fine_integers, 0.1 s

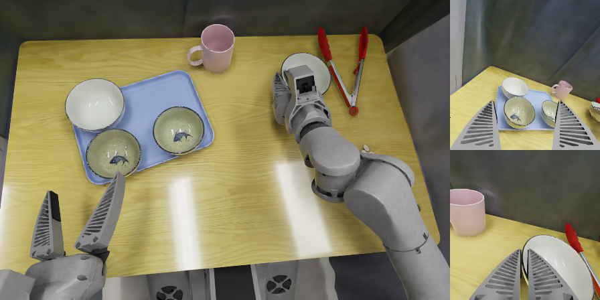R 627 -150 54, 83 -2 -56, 12 -97 22, 12. L 355 255 179, 93 -1 -37, 12 -94 32, 119. Camera 273 63 640, 28 -9 -96, -8 -99 7
62741,-14988,5362,26403,3089,14003,1159,35450,25514,17941,24100,4185,16296,11928

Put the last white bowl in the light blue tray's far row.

62646,-14792,5133,26409,3089,13987,0,35450,25514,17941,24100,4185,16296,11917
